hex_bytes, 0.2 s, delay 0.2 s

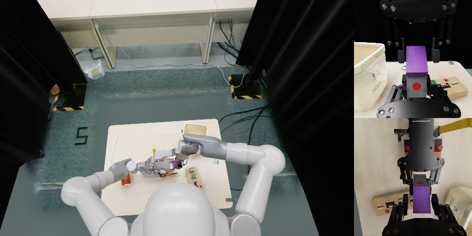R -17 1095 290, -22 98 -3, -6 1 100, 41. L -25 1152 292, 100 0 7, 7 0 -100, 30. Camera 1299, -1 89 46, 100 2 0

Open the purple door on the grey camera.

6E87F682280985380E724805810805800800800FFF
